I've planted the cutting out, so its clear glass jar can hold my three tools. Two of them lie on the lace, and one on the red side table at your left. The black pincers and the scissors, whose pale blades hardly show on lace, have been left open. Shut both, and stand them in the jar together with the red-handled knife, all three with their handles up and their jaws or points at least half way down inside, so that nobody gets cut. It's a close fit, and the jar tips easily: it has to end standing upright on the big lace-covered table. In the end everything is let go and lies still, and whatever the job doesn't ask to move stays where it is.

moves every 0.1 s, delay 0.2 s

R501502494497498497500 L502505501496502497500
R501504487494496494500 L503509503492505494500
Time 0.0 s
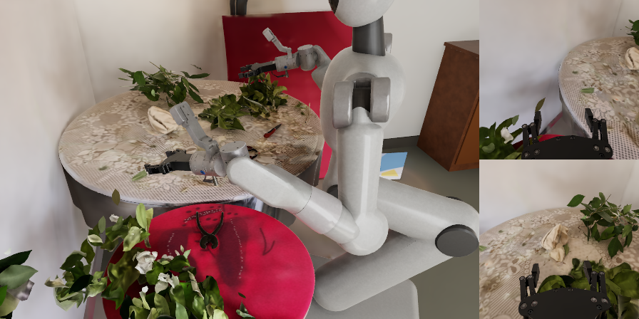C532 R498620608403525508509500600071e609650559 L444627450420530552555499584071e562646408

R501504480491493490500 L505518505484509489500
R502506475488492488500 L507525506477513485500
R502503480491493490500 L508526507474514484500
R501502485493495493500 L508526506474514483500
R502505488494496491500 L507522505479512486500
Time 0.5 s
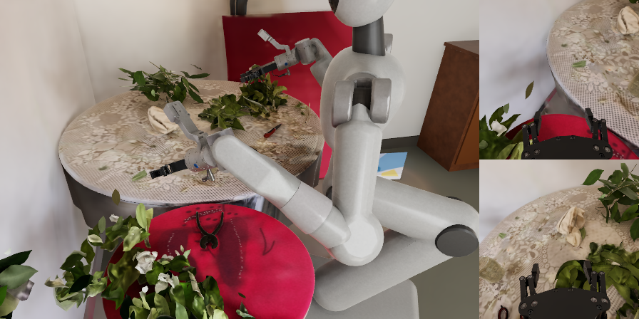C532 R499623599408539494500515599071e610648567 L447636453437558552568507573071e553636396

R505513485493495487500e542455559 L504517502482510489500
R506518479491494484500e533451557 L507516498484510491500e470439476
R507519476491493483500e523451551 L509515489484510493500
R508525474496495481500e513456543 L524520486486517491500
R507528475502497481500e503464533 L535524478485523490500
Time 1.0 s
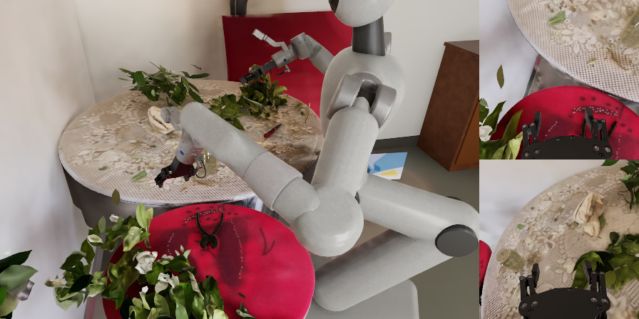C532 R499624590414548480494529596071e620635585 L452648455464585538584511554071e534609380

R506528474506498484500 L540527469483524489500
R505525474508499486500 L543528470484525489500
R505525471508499486500e487462530 L532520478489519492500
R504524473508500486500e480453534 L521513486492513495500
R507526477510500484500 L509506494496506498500
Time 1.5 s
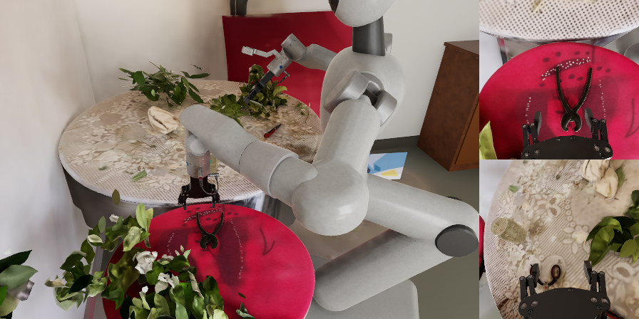C532 R502639576434572480500527596071e619622599 L471661444495597522599502513071e532594376

R504522475509499486500 L503501499e499492499
R499517473508498488500 Le499491499
R499518472506499489500e453501501 L498499499
R498515475505499491500e457482508 L499499500
R499513481506499491500
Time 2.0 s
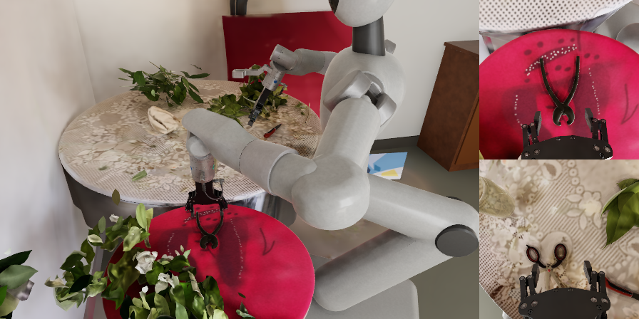C532 R507656561459591493506511599071e600611608 L475663441500599517600500505071e531591375

R498510486506500492500
R497509486505500493500
R496506490505499495500
R496503493504499497500e476480499 Le499493499
R497500497 Le499493499
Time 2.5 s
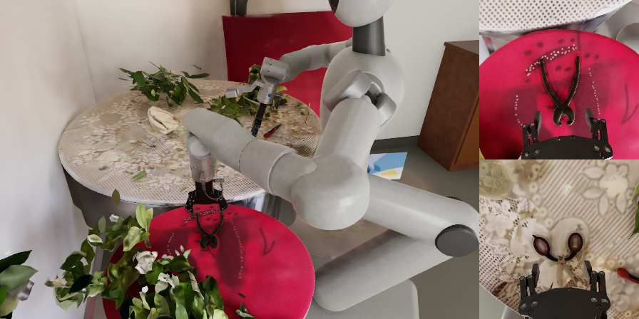C532 R509664553474597499507503600071e584602610 L475663441500599517600500505071e531591375

R497498499
hold
L502502501
L501501501
hold
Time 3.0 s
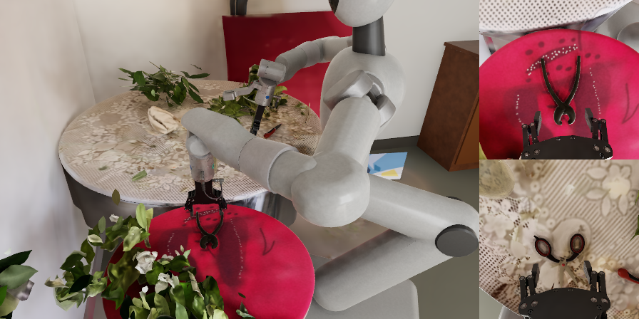C532 R508664551476597502506500600071e578597609 L475663441499599517600500505071e531590375

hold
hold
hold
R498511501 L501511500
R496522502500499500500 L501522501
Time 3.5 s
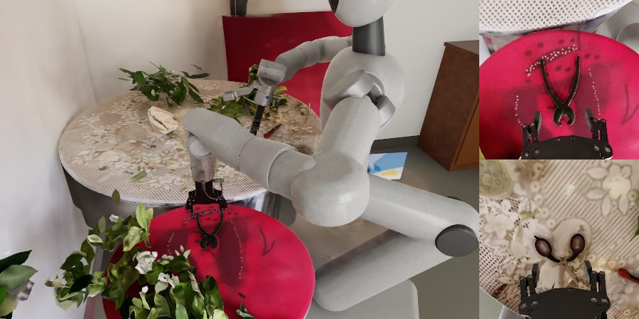C532 R508664551476597502506500600071e578598609 L475663442499599517600500505071e531590375

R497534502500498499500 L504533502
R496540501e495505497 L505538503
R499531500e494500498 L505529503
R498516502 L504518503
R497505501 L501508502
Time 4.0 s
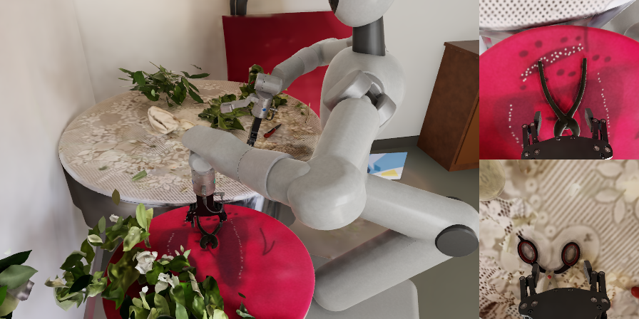C532 R506677552476597501505500600071e577600608 L475675442498599517600501505071e530593376

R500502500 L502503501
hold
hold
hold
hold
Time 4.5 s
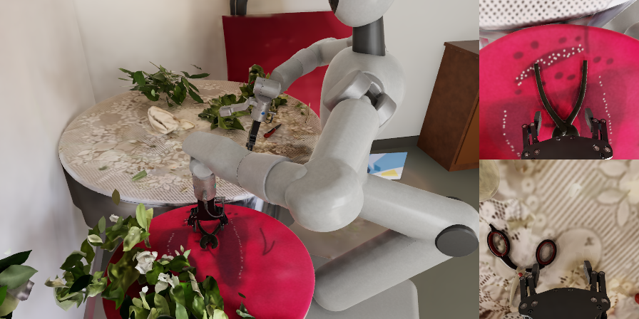C532 R505680552476597501505500600071e576600608 L475678443499599517600500505071e529594377

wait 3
R501494500 L500505501
R503487499 L500509501
R497483492500503501494 L501511501
R492483485500507501494 L501510501
R486489474499511502500e470495488 L500506501500500500462
R482493470500513502500e463496482 L500503500500500500462
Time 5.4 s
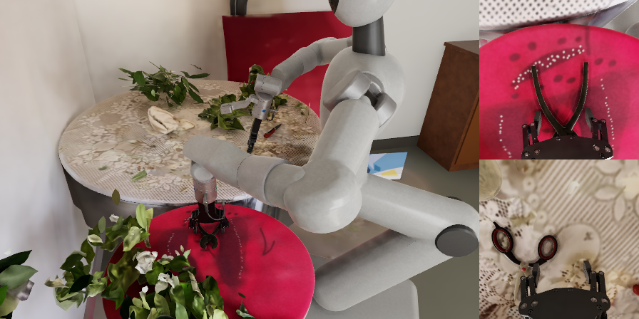C532 R505675549477597503510500599066e572600606 L476682443499599517600500505071e529596377

R482497473501511501500 L499501499500499500474
R483500474500510501500 L499501499500499500492
R488508485500506501500 L499501510500500500517
R491514495 L498500522500500500517
R495514500 L500500530501500500512
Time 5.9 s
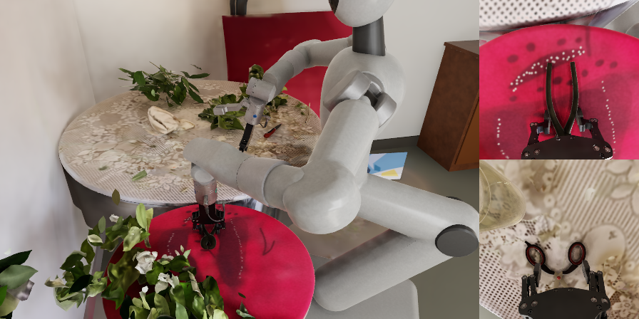C532 R498675538476597507530500596066e560600599 L476682444499599517600500505044e529597378

R498512499e496497498 L500500529
R500500500 L500500500
R500500500 L500500500500500500500
L495501492497497501500
R500502500 L499500506
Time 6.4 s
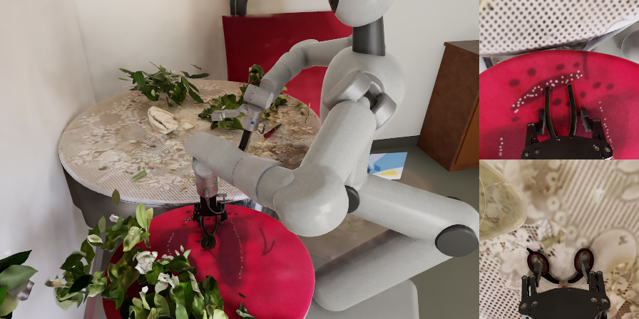C532 R497680537475597508530500595066e557600597 L476682450499598518600500505058e525600381

hold
hold
R498503500499501500500 L500499501
R497505500 L500497502
R497506501 L500497508500501499500
R498506500 L500497513
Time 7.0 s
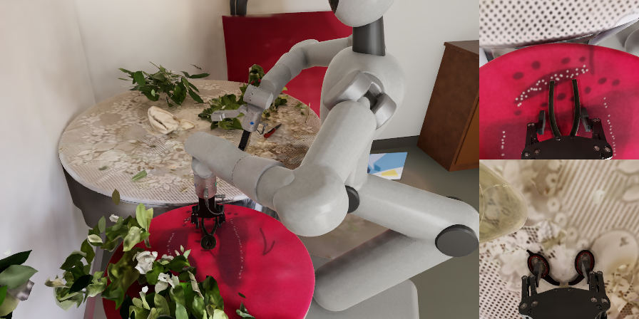C532 R496681537475597507531501595066e557600597 L475682450498599516600501507058e525600381

R500505500500500499460 L499499513501501500500
R500503500500500499460 L499500509
R501501501500500499460 L499500504500501500460
R501501499500500500465 L499499502500501500460
R501500500500500500476 L499499501500500500460
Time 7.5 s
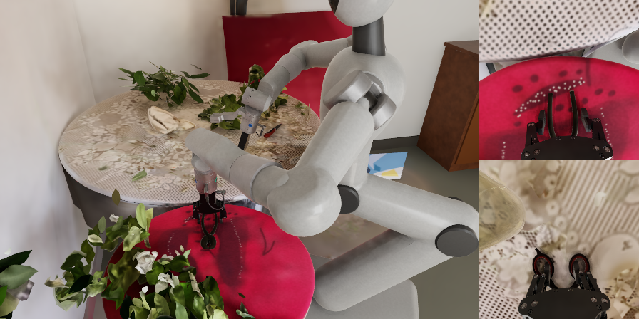C532 R495682538476597508531501595030e557601597 L475682455500599517600499505053e523602383

R501500500500500500477e498495500 L499499501500500500460
R501500500500500500477e498494500 L499490500500500500460
L499481500
R500492500 L492466510504498505490
R500484500 L485455520508496509490e503487493
